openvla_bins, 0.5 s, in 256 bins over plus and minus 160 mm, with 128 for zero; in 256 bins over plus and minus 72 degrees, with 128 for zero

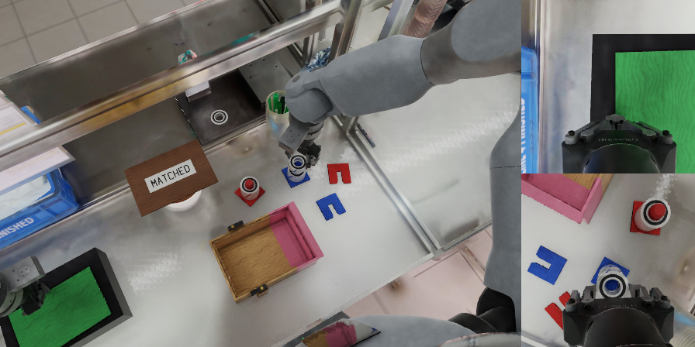R 101 -30 999, 0 40 92, -83 -52 23, 52. L -489 268 853, -10 27 96, 55 82 -17, 0. Camera 988, 0 -40 -91

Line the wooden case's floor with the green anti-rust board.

128 136 147 128 128 128 101 143 148 119 128 128 128 0
